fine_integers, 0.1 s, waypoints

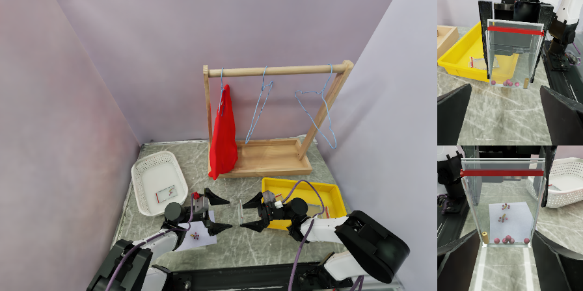R 195 -8 186, 1 100 10, 100 -1 1, 66. L 200 50 205, 4 -99 10, -100 -4 5, 86. Camera -53 73 893, 66 -1 -75, -5 -100 -3
19485,-781,18644,-11411,-11374,-12711,6586,20036,5003,20470,11849,-10878,12481,8583

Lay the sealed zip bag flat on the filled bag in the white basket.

19441,-663,18474,-11453,-11357,-12321,5388,19615,5006,21492,11313,-11018,12512,8613
